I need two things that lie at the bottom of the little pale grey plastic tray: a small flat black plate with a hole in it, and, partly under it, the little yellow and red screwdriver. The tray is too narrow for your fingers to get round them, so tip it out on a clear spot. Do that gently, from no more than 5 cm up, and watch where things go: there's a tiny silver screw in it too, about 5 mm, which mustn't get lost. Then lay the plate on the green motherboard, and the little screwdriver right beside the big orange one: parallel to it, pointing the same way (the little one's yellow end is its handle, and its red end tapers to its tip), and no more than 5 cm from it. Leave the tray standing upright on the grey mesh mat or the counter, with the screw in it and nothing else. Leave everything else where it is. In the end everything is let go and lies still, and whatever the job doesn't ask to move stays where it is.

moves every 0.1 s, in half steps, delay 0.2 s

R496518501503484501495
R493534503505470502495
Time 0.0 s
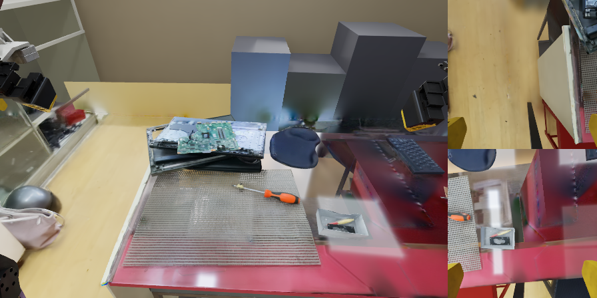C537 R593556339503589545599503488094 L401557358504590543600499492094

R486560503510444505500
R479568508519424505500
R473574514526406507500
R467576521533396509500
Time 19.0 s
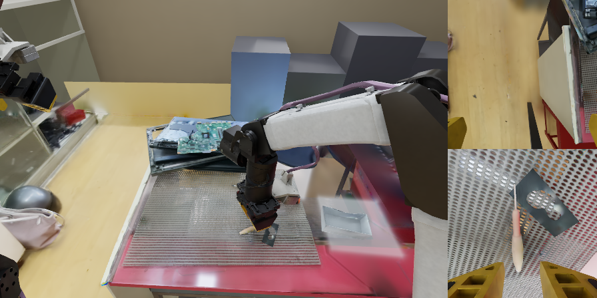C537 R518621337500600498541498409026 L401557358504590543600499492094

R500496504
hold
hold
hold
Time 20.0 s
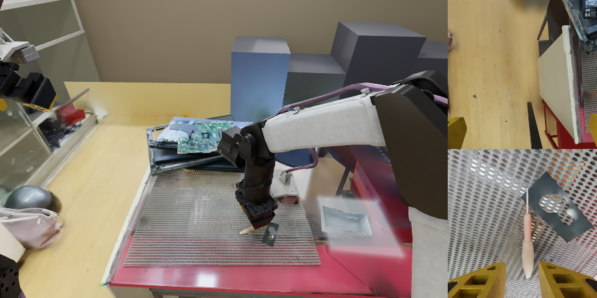C537 R517624339500600500540500409026 L401557358504590543600499492094

R503530492
R505520492
R505514492497500499495
R506512489497500499495
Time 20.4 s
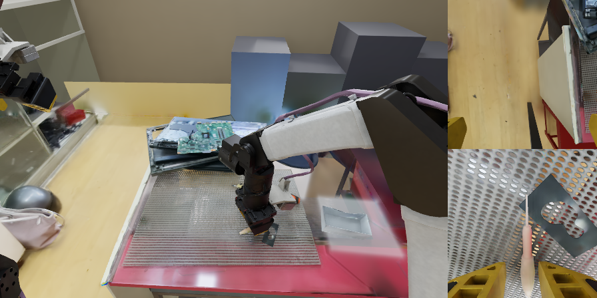C537 R517628339500600501540501409026 L401557358504590543600499492094

R508512488495500498492
R508512488495500498492
R506510489496500500492
R505508492497500499493
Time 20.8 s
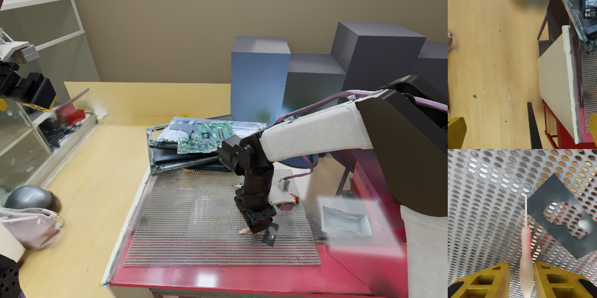C537 R517628339500600501540501409015 L401557358504590543600499492094

R502504495497500499495
R502504495498500501495
R502502495498500501495
R502502495498500501495
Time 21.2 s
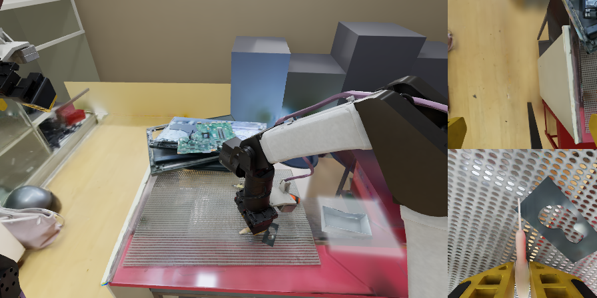C537 R518629339500600500540500409011 L401557358504590543600499492094

R502504495498500501506
R502502495
R502502495
R502502495
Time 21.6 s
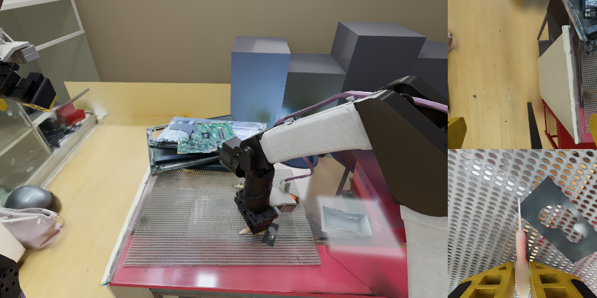C537 R518629339500600500540500409011 L401557358504590543600499492094

R502502495
R502502495
R502502495
R502502495
R501476497
R501448497498496501500
R505434507498466501500
R503424518501438502500
R500426534502402506500
R504434539502378506500
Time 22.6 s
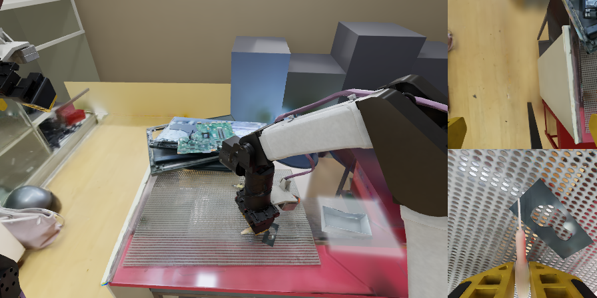C537 R518626338502600498550497413011 L401557358504590543600499492094

R509446541501362504500
R509458539501354502500
R509472539498348501500
R509482541498346501500
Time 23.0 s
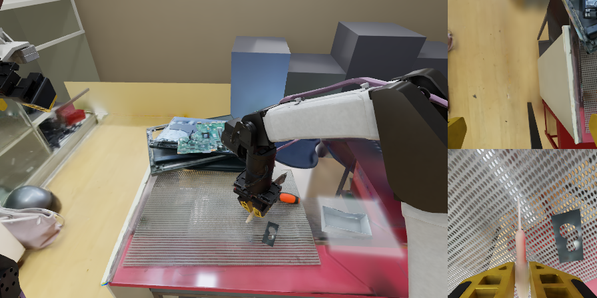C537 R519618344500600500589500455011 L401557358504590543600499492094

R509486541498346501500
R509486541501346502500
R505486541501354504500
R505490541501362504500
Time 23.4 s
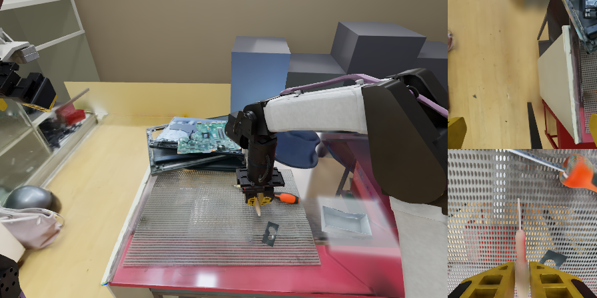C537 R521618350501600497597499524011 L401557358504590543600499492094

R504492539501376504500
R504494537501388504500
R501492532501404504500
R501490530503418503500
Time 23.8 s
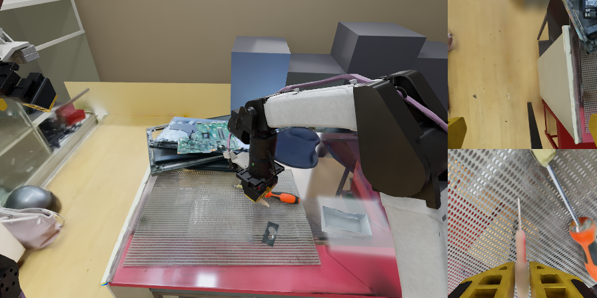C537 R522619355502600497566501575011 L401557358504590543600499492094

R499488526503436503500
R500488522503450503500
R499488520503468503500
R499486515503480503500
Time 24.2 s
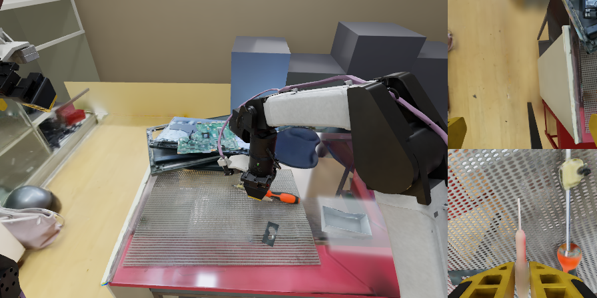C537 R522620357502600497538502593011 L401557358504590543600499492094

R497486514503488503500
R497486514504492505500
R497486514502496506500
R497486514504496505500
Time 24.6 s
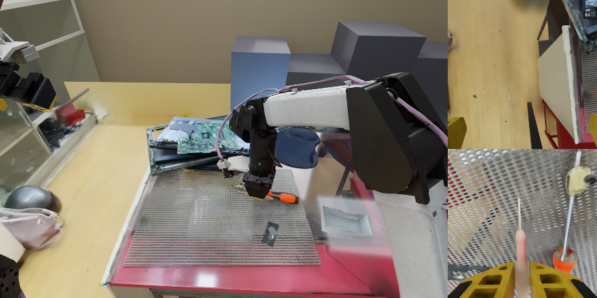C537 R523620357502600497531502595011 L401557358504590543600499492094

R496486512
R498492505
R497494503
R496496501
